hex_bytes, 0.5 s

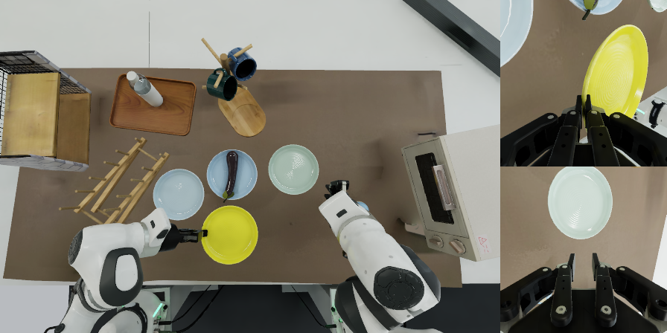R 226 669 5, 2 91 42, 5 -42 91, 27. L -153 768 -127, 62 79 -6, 79 -62 -1, 6. Camera 866, 0 99 12, 100 0 0

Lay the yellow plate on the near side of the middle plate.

800800800800800800AFF8077C89517527F18BEFFF
